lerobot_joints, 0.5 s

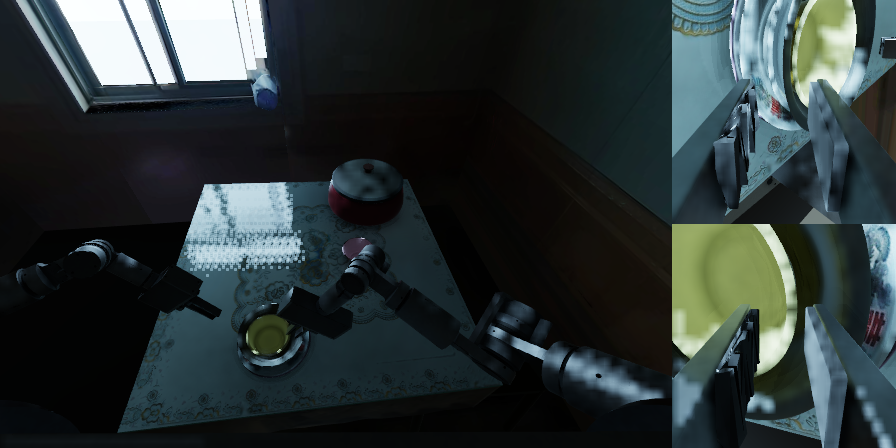R joints 138 -95 -133 -60 38 80 66, 415 109 104, 5 51 -86, -14 -85 -51, 18. L joints 57 35 -42 -104 -88 63 -40, 447 324 147, -10 -69 -72, -10 -71 70, 21. Torso joints 108. Base. Camera 59 0 864, 71 -1 -70, 0 -100 0
{"right_j1.pos": 138.1, "right_j2.pos": -95.3, "right_j3.pos": -132.5, "right_j4.pos": -60.5, "right_j5.pos": 37.9, "right_j6.pos": 79.8, "right_j7.pos": 65.8, "right_grip.pos": 19, "left_j1.pos": 57.1, "left_j2.pos": 35.0, "left_j3.pos": -42.0, "left_j4.pos": -104.0, "left_j5.pos": -88.1, "left_j6.pos": 63.5, "left_j7.pos": -40.0, "left_grip.pos": 22, "t1.pos": 107.6, "forward.pos": 0.0, "left.pos": 0.0, "turn_left.pos": 0.0}

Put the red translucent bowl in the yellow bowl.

{"right_j1.pos": 139.6, "right_j2.pos": -92.1, "right_j3.pos": -131.2, "right_j4.pos": -70.8, "right_j5.pos": 40.1, "right_j6.pos": 88.3, "right_j7.pos": 69.8, "right_grip.pos": 18, "left_j1.pos": 57.1, "left_j2.pos": 35.0, "left_j3.pos": -42.0, "left_j4.pos": -104.0, "left_j5.pos": -88.1, "left_j6.pos": 63.5, "left_j7.pos": -40.0, "left_grip.pos": 21, "t1.pos": 107.6, "forward.pos": 0.0, "left.pos": 0.0, "turn_left.pos": 0.0}
